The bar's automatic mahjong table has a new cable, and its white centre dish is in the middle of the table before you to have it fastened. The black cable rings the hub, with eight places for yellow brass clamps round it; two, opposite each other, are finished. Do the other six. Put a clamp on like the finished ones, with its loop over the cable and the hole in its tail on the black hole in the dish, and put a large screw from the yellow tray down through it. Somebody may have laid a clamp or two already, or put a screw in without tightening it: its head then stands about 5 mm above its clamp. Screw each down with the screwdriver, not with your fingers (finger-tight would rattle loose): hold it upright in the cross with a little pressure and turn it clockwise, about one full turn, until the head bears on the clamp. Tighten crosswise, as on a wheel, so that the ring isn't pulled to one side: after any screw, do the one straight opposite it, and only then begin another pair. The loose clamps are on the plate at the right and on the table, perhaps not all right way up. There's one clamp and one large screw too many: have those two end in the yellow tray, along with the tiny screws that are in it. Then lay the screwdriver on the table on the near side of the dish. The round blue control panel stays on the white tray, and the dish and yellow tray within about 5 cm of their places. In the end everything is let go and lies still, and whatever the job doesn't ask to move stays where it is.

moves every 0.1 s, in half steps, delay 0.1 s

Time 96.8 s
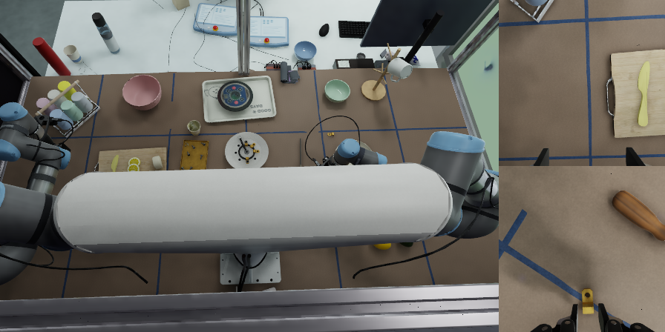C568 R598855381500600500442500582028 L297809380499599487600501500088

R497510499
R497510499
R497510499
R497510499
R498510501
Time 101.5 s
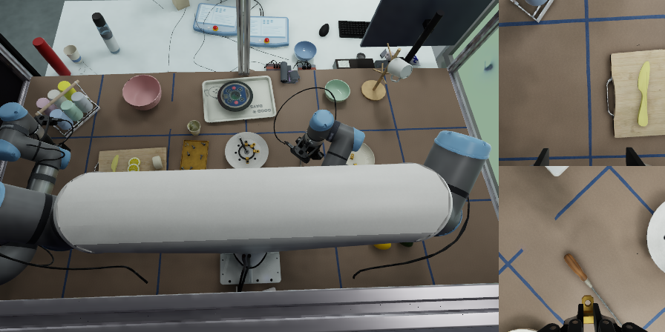C568 R558807388500600500424500565015 L297809380499599487600501500088

R464458507
R484478503
R492488501
R498494501
hold
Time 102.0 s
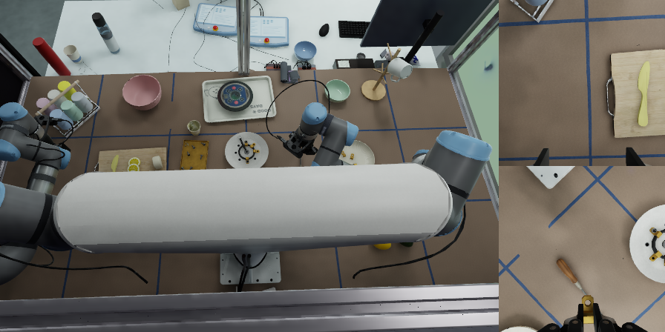C568 R555803389500600500424500565015 L297809380499599487600501500088

hold
R502502499
R502504499
R502504499
R502504499
hold
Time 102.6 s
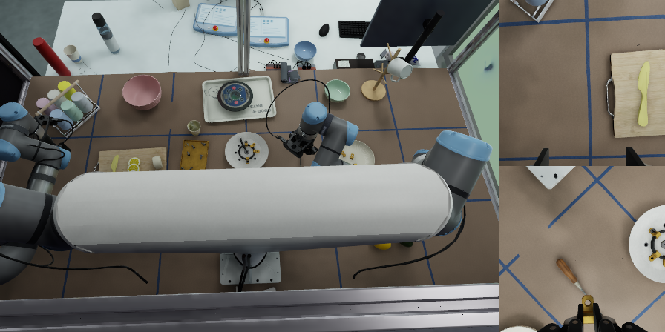C568 R555803389500600500424500565015 L297809380499599487600501500088

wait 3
R491506504
R468524516
R431550532
R387580547
R345608559
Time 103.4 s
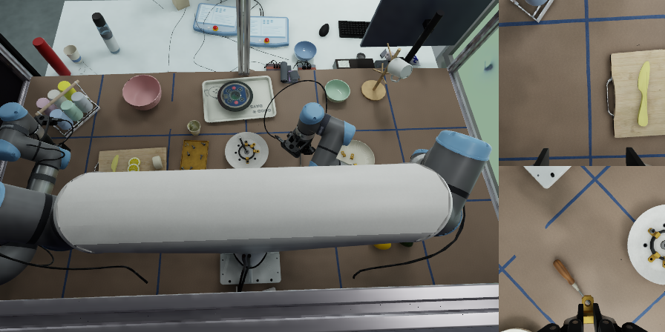C568 R550807391500600500424500566015 L297809380499599487600501500088

R307628562
R280642561
R325610543
R316610534
R312608525
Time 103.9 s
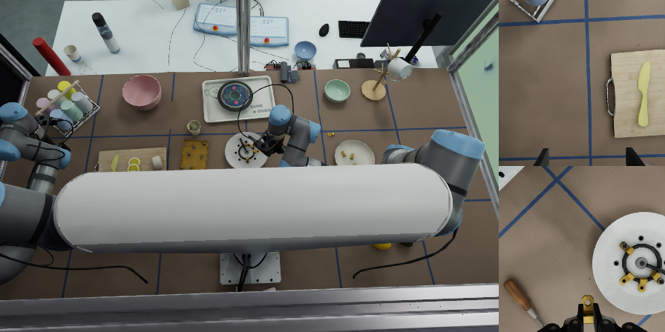C568 R523826400500600500424500566015 L297809380499599487600501500088

R305608517
R310602509
R333586503
R371564499
R414540498
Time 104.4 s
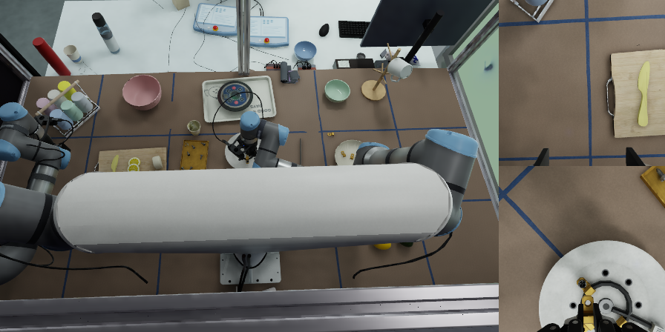C568 R496841402500600500424500566015 L297809380499599487600501500088

R449522498
R473510499
R487502499
R494500501
R498498501
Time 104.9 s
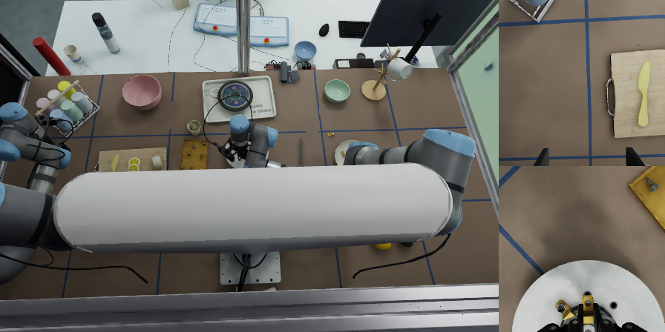C568 R489844401500600500424500566015 L297809380499599487600501500088

hold
R503496501
R504498500
R504498500
R504498500
R504500500
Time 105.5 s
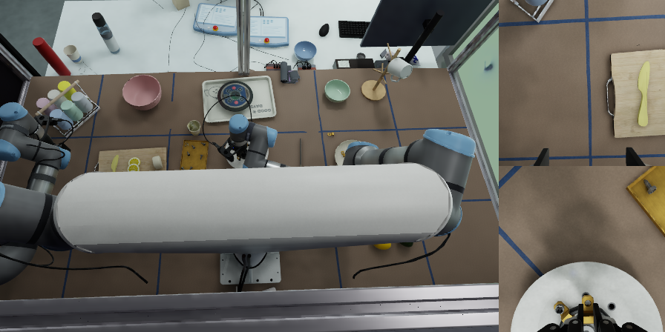C568 R489844401500600500424500565015 L297809380499599487600501500088

R504500500
hold
hold
hold
hold
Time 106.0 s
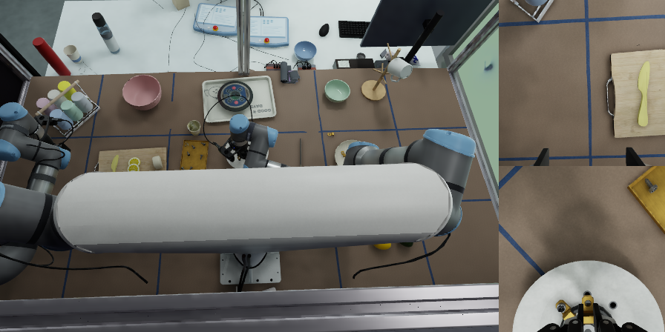C568 R490844401500600500424500565015 L297809380499599487600501500088

hold
R498506501
R498508501
R498512501
R498514501
R498514501
R497514499
R499512498
R498512496
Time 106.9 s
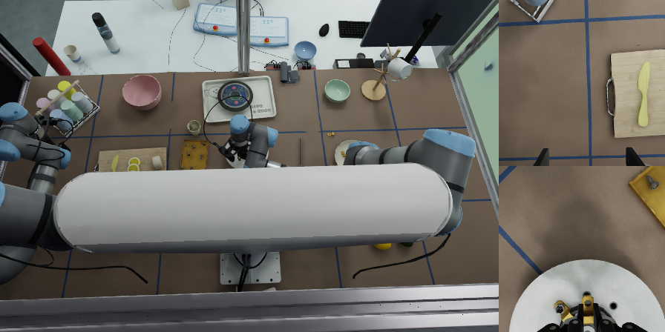C568 R490846402500600500424500566015 L297809380499599487600501500088

R498510496
R498512496
R499512498
R499512498
R499512498
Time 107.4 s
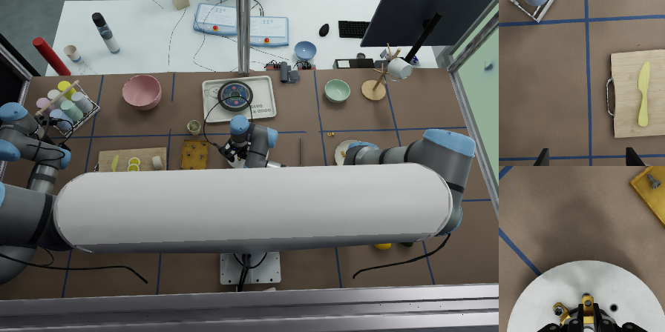C568 R490847402500600500424500565015 L297809380499599487600501500088

R499512498
R498512496
R498512496
R498510496
R499508498
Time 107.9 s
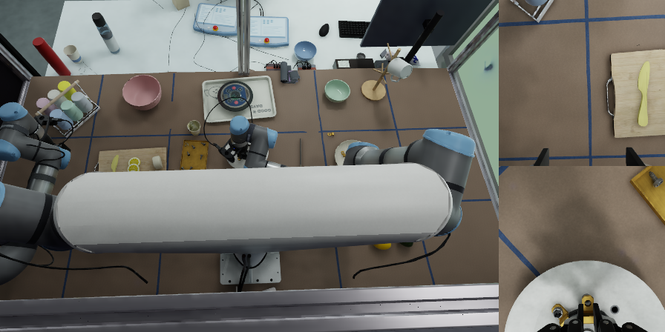C568 R490848402500600500424500565015 L297809380499599487600501500088

R499506498
R499506498
R499504498
R499504498
hold
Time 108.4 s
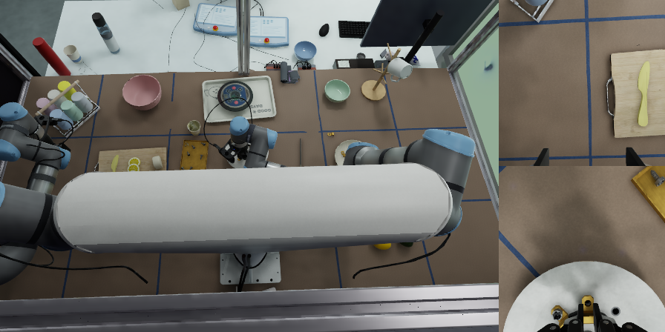C568 R490849402500600500424500566015 L297809380499599487600501500088

hold
hold
hold
hold
R499498498500500500514
R499498498500500500508
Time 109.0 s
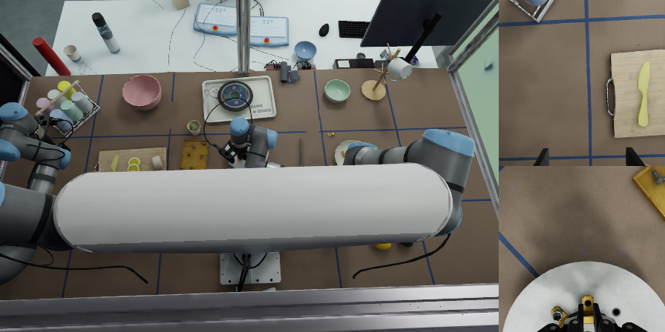C568 R490849401500600500424500566015 L297809380499599487600501500088

R499498498500500500508
R500498500500500500508
R500498500500500500507
hold
hold
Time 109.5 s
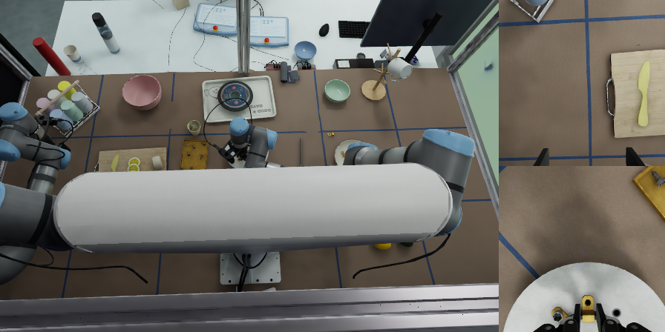C568 R489849401500600500424500565023 L297809380499599487600501500088

hold
R501470502
R501444502
R511426504500512500500
R519416509500526500500
R537412515500538500500
R554414520500546500500
